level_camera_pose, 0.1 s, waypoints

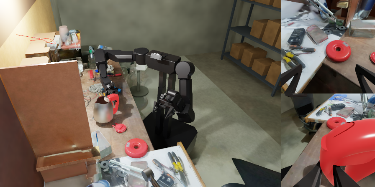R -177 925 1265, 51 38 -77, -84 4 -54, 19. L 123 867 1027, -56 46 -69, -75 7 66, 99. Base. Camera 1077, 0 56 83, 100 0 0
R456731566551538423416504446019 L531717507444546431425507566099 B500500500

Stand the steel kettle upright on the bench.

R452736567554530422417506445000 L531717507444547431425507566099
